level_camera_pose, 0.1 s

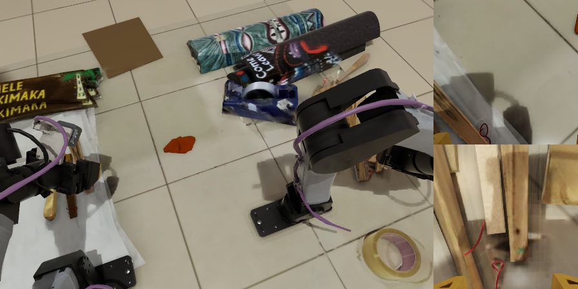R 429 601 312, 14 86 49, 93 5 -36, 41. L -302 539 270, 18 74 64, 96 0 -27, 65. Camera 697, -1 86 50, 100 1 0
R607650328514586549593505464041 L424635318518574564596500473065

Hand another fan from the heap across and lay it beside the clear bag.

R608648327518581555595501468042 L424635318518574564596500473066
